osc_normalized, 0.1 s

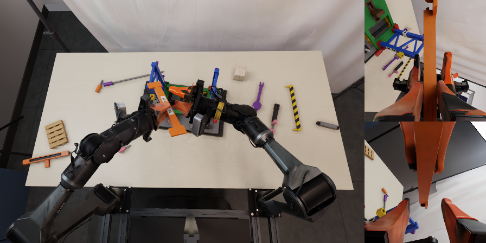R 299 44 357, 32 95 -2, 41 -12 90, 45. L 252 71 379, 64 -67 -39, 43 -11 89, 16. Camera 2 -3 980, 33 3 -94, 2 -100 -3

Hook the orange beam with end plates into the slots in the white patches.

[0.000, -0.002, -0.002, 0.000, 0.000, 0.000, 0.11, -0.001, 0.000, 0.008, 0.006, -0.014, -0.006, 1.00]
